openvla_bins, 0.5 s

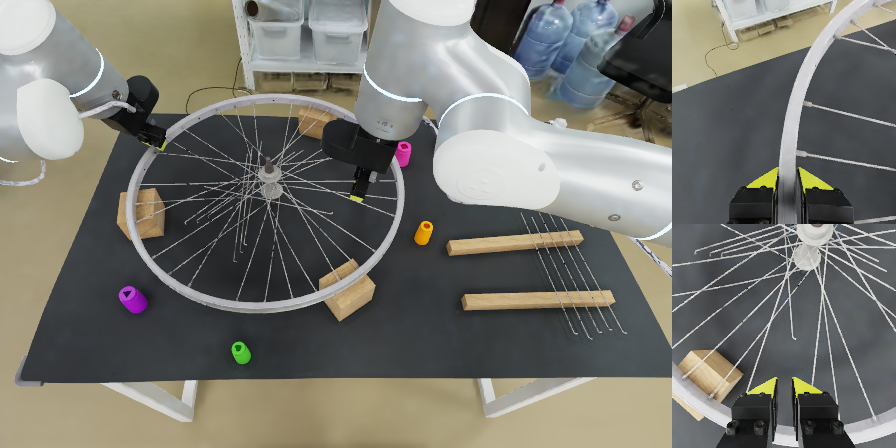R 43 -57 721, -17 53 83, 26 -79 56, 12. L -404 -180 877, 9 27 96, 93 33 -18, 14. Camera 722, 4 -56 -83

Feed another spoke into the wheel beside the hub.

183 143 101 125 153 165 33 128 128 128 128 128 128 0
